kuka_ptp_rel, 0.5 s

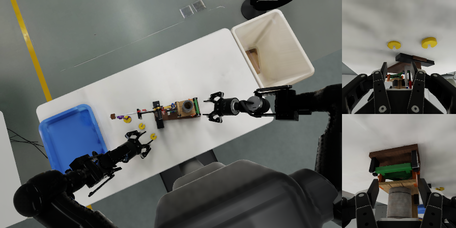R joints 51 -40 -21 87 63 -1 -1, 301 -153 91, 28 54 -80, -91 42 -3, 62. L joints -68 28 51 -88 107 29 -2, 262 165 67, 22 -65 -73, 94 33 -1, 51. Camera 235 51 926, 11 -4 -99, -33 -94 0

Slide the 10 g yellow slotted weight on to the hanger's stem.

R: GRIP(62.6)
L: PTP_REL {A1 3.48, A2 0.59, A3 -4.11, A4 2.40, A5 3.71, A6 -1.14, A7 -1.88}
L: GRIP(51.3)
